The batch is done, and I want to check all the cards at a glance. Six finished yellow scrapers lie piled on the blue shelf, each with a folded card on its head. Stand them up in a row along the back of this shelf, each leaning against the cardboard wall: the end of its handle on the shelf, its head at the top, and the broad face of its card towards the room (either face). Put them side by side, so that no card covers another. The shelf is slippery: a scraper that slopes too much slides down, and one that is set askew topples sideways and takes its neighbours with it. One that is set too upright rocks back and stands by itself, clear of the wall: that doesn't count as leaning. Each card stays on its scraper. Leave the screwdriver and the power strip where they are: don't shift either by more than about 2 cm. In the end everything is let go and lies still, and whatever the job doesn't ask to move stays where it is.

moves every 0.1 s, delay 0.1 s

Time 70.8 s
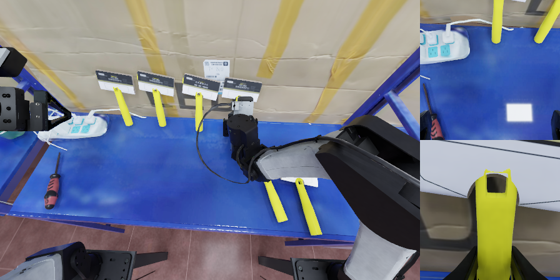C558 R523614353508523597600495493025 L413568310503582556600500495095

R495496506503500505500
R495498506503500505500
R495498505503500505500
R496498505502500504500
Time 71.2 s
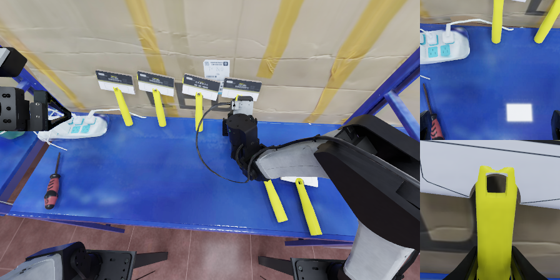C558 R522614353508523597600497493025 L413568310503582556600500495095

R496498505502500504500
R496498505502500504500
R496498505502500503500
R497498504502500503500
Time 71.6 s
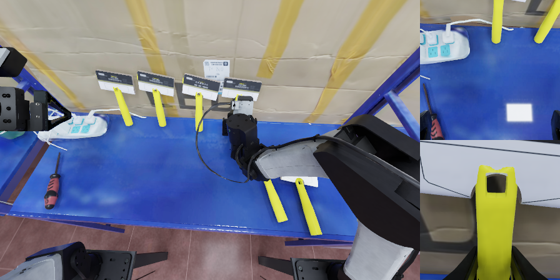C558 R522614353507523597600498493025 L413568310503582556600500495095

R497498504502500503500
R497498504502500503500
R497498504502500503500
R497498504502500503500
R497498504502500503536
R498498503502500502536
R498497503502500501520
